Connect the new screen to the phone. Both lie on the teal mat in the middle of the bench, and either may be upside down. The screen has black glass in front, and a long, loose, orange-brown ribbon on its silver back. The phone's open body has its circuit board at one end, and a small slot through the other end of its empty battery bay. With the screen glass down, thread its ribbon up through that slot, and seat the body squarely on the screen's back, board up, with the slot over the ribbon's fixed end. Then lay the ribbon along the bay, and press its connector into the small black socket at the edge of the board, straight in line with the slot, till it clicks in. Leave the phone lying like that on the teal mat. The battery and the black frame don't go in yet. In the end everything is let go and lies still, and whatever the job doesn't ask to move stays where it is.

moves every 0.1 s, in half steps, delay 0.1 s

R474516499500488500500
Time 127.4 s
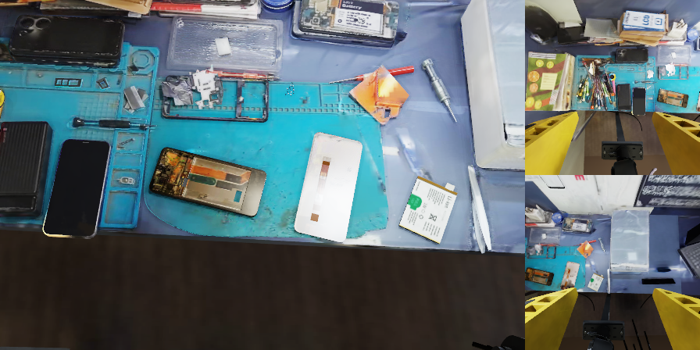C568 R590598317502587550600499498094 L412601321501589546600500498094

R449534496500474500500
R444532495500472500500
R433526491504466499500
R427526493507462500500
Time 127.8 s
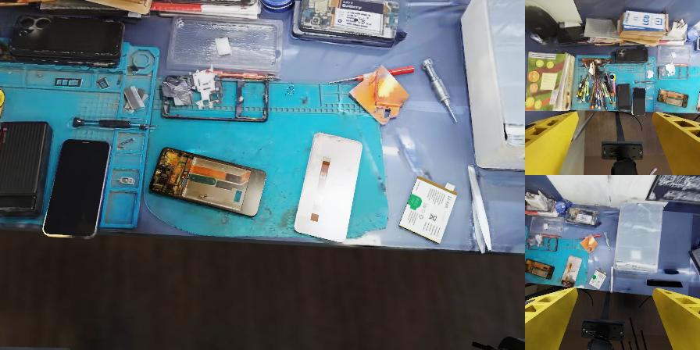C568 R583605317497588547600499509094 L412601321501589546600500498094

R433524491506466501500
R433526491504464502500
R427530493504462502500
R433526491504464502500
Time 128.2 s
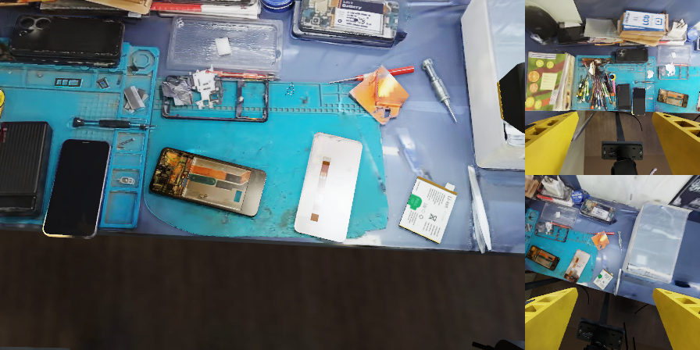C568 R573612316489588546596498527094 L412601321501589546600500498094

R430528490504464502500
R426530491505462504500
R433526491505464504500
R433528488502464503500
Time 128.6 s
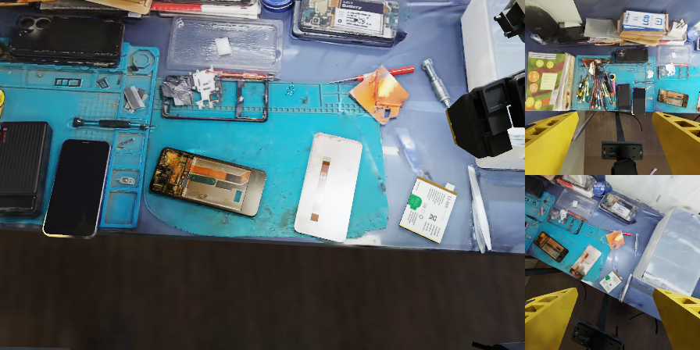C568 R562619316480588542590499544094 L412601321501589546600500498094

R426528488504460502500
R433526488504464502500
R432530489502464503500
R427534490502462503500
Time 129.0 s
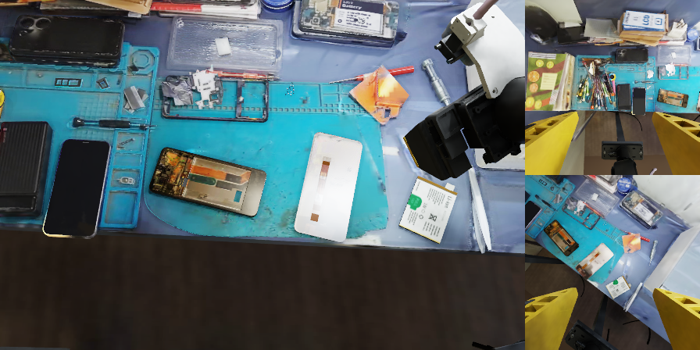C568 R552624315473588539581498558094 L412601321501589546600500498094

R433532491501464504500
R432538489498464504500
R427542490500462503500
R433538488498464501500
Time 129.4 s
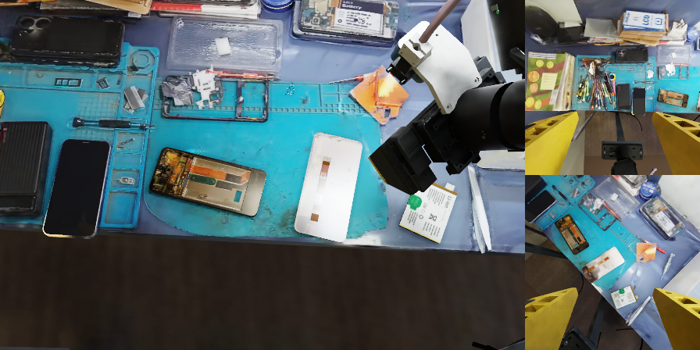C568 R542631314466587535569499572094 L412601321501589546600500498094

R435542487497464502500
R432546489500464503500
R435546487500466503500
R437552483497468502500
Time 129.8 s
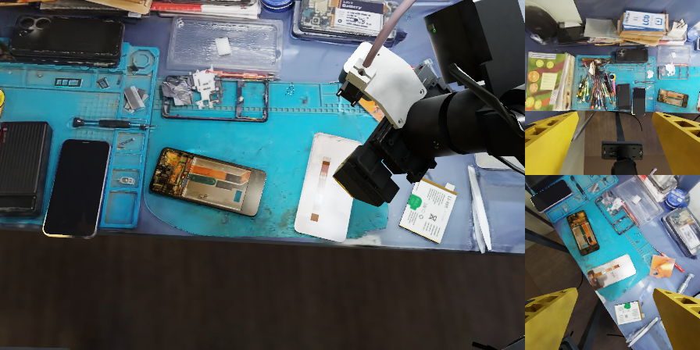C568 R532638314461588528556499583094 L412601321501589546600500498094

R436556485497470502500
R439558486497470502500
R440564483496472501500
R441564485497472502500
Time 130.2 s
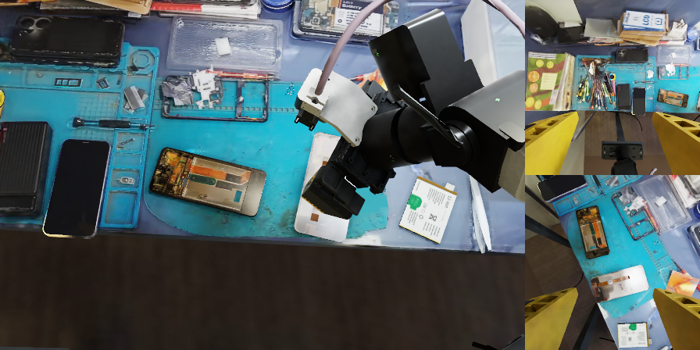C568 R523648313457588522545499589094 L412601321501589546600500498094

R442562483497474502500
R460546483497480502500
R465536484497482502500
R466530488500484503500
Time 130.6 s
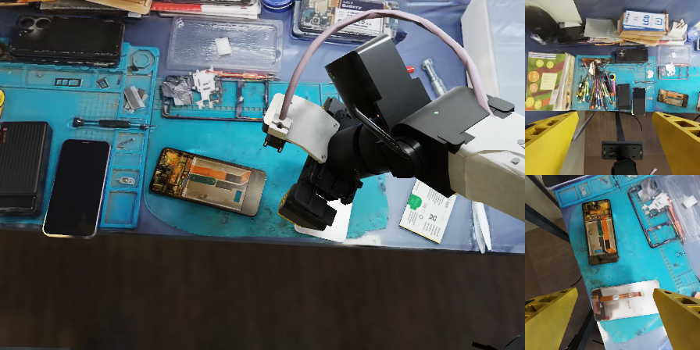C568 R517657312456588518537500593094 L412601321501589546600500498094

R465532487498484501500
R471532484497484502500
R475526486497486502500
R478520487497488502500
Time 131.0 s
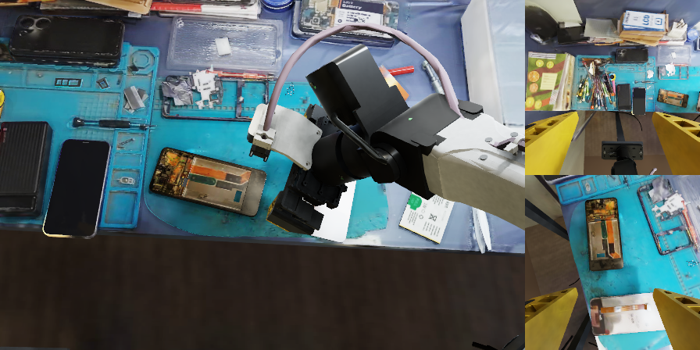C568 R513662312455588516532500595094 L412601321501589546600500498094

R478516487498488501500
R478516487500490503500
R479516488500490503500
R480516487497490502500
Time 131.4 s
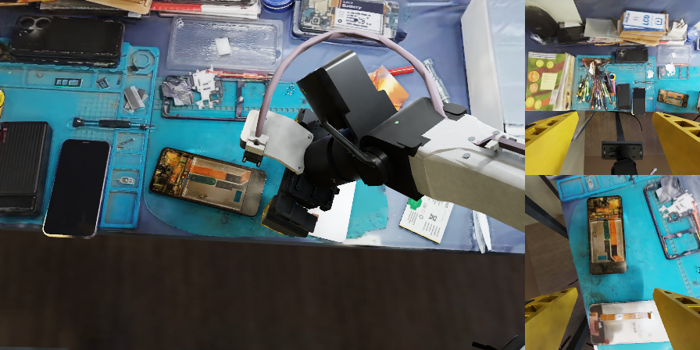C568 R511664312454588515530499596094 L412601321501589546600500498094

R483512488497490502500
R484506489498492504500
R486500491500492503500
R487500490500494503500
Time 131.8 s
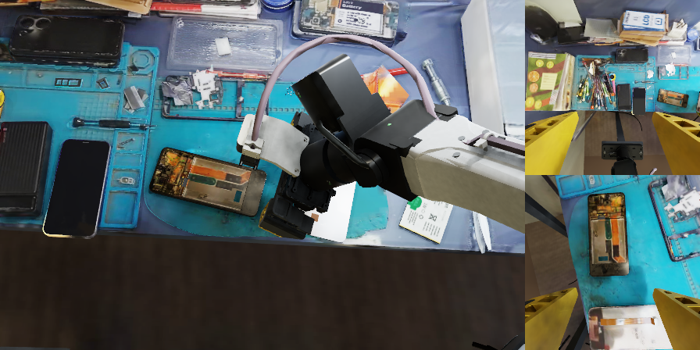C568 R511665312454588514529500596094 L412601321501589546600500498094

R487500490500494503500
R490502490500494503500
R491502492
R495502494
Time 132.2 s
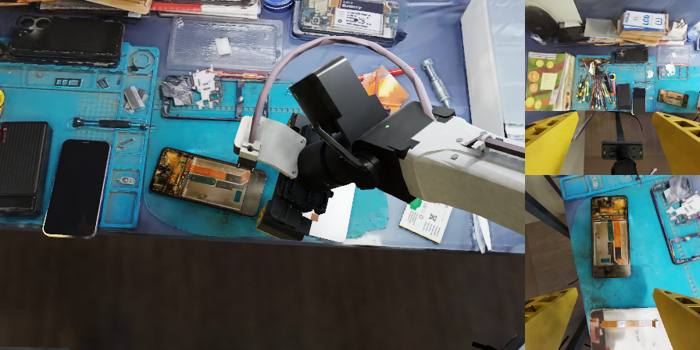C568 R510665311454588513527500596094 L412601321501589546600500498094

R498502497
hold
hold
hold
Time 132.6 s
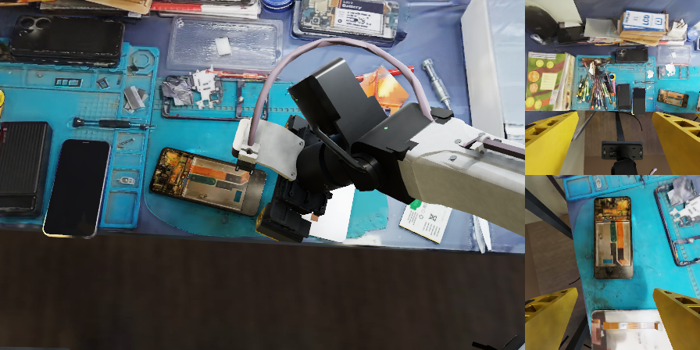C568 R509665310453587512526501597094 L412601321501589546600500498094

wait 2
R490516503
R481528504500498500500
R478536501
R482530499
R488516501
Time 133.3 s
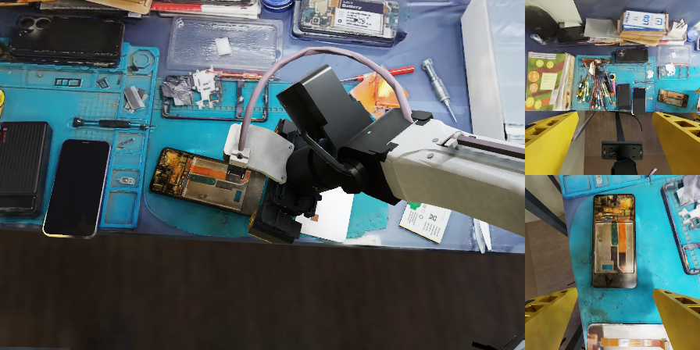C568 R506671311452587511523500597094 L412601321501589546600500498094

R491512502
R492512506
R491514504
R492516503
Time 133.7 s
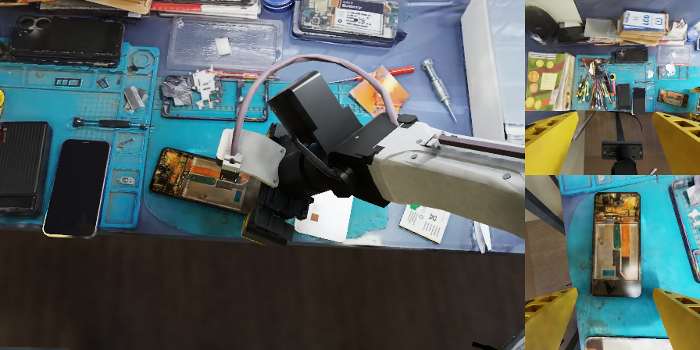C568 R504673311452587511522500597094 L412601321501589546600500498094

R492514506
R492514506499504498500
R496508505
R498502507
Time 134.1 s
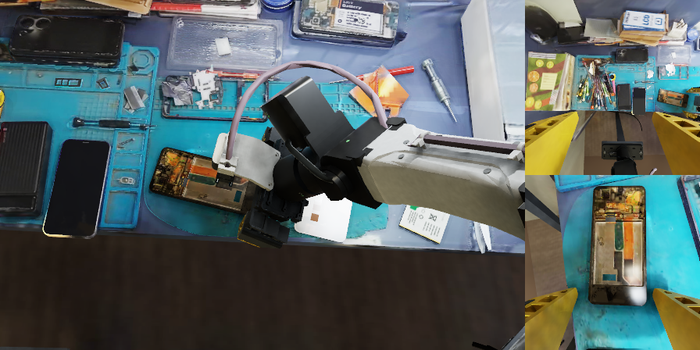C568 R503675311452587510522501598094 L412601321501589546600500498094

R496502505
R496502505
R498502507
R498502507
R498502507
R496502505
R498502507
R498502507
R498502507
